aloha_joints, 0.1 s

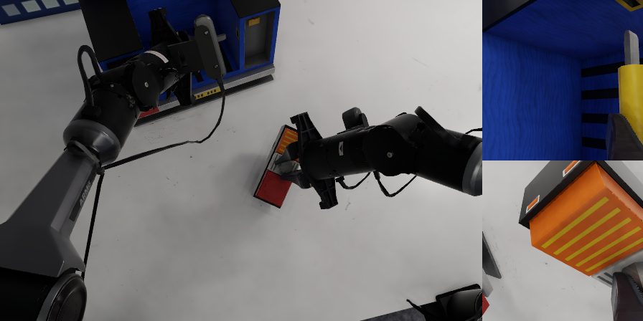R joints 32 91 -52 25 28 92, 289 -59 97, 30 44 -85, -92 -11 -38, 19. L joints -23 113 -87 -25 17 93, 507 49 163, 68 -43 -60, -69 -10 -72, 16. Camera 91 66 683, 36 -9 -93, -24 -97 0
[-0.394, 1.972, -1.521, -0.442, 0.292, 1.621, 0.16, 0.559, 1.586, -0.911, 0.437, 0.487, 1.604, 0.20]

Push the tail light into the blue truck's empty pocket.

[-0.407, 2.002, -1.565, -0.398, 0.315, 1.570, 0.00, 0.579, 1.581, -0.889, 0.392, 0.266, 1.491, 0.07]
